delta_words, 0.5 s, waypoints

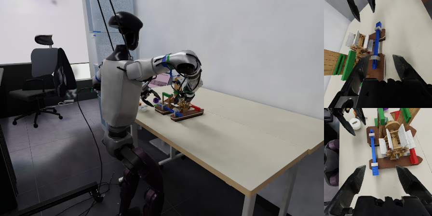R 96 318 989, -28 74 61, 90 -1 43, 65. L -34 348 1086, 77 51 -39, -64 58 -50, 52. Camera 424, 0 33 94, 100 0 0

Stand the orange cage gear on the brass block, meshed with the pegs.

R right 9 up 28 away 17 tipaway 21 cw 4 tipleft 9 open 3 L left 19 up 10 away 59 tipaway 17 cw 10 tipleft 10 close 1
